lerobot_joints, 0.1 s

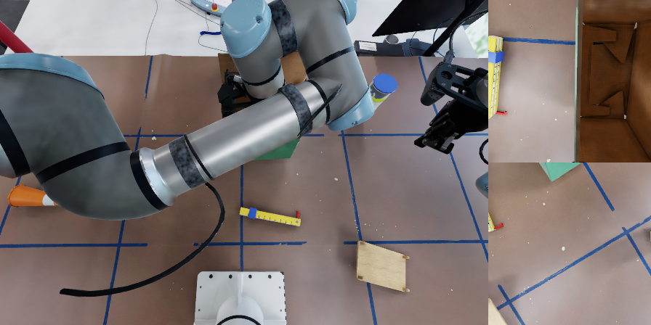R joints 62 -79 134 -120 128 -22, 411 -428 319, 0 0 -100, 86 -52 0, 1. L joints -38 -185 -41 77 -236 16, 484 -111 265, -2 -31 -95, 100 2 -3, 4. Camera 188 -8 796, 35 -1 -94, -2 -100 1
{"right_j1.pos": 62.2, "right_j2.pos": -78.5, "right_j3.pos": 134.4, "right_j4.pos": -120.4, "right_j5.pos": 127.8, "right_j6.pos": -21.7, "right_grip.pos": 1, "left_j1.pos": -38.1, "left_j2.pos": -184.5, "left_j3.pos": -40.6, "left_j4.pos": 76.6, "left_j5.pos": -235.9, "left_j6.pos": 16.3, "left_grip.pos": 5}

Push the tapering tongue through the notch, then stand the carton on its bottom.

{"right_j1.pos": 62.3, "right_j2.pos": -78.6, "right_j3.pos": 134.5, "right_j4.pos": -120.3, "right_j5.pos": 127.8, "right_j6.pos": -22.0, "right_grip.pos": 0, "left_j1.pos": -36.7, "left_j2.pos": -183.9, "left_j3.pos": -37.6, "left_j4.pos": 73.8, "left_j5.pos": -236.0, "left_j6.pos": 18.9, "left_grip.pos": 0}
